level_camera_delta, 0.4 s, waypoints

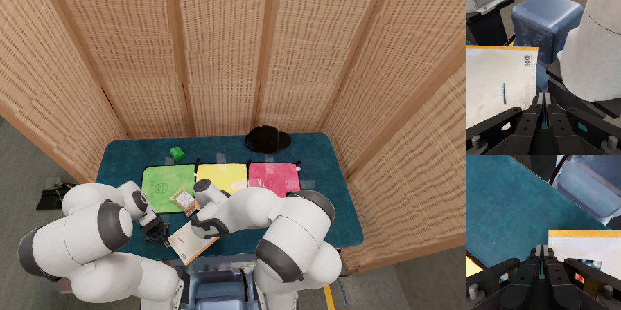R -42 1124 323, 18 97 -19, -76 2 -65, 1. L -278 1119 241, 47 68 -56, -75 -2 -66, 1. Camera 1208, 1 84 54, 100 -2 0

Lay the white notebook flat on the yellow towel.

R518468543500507503499 L542468570500508497499
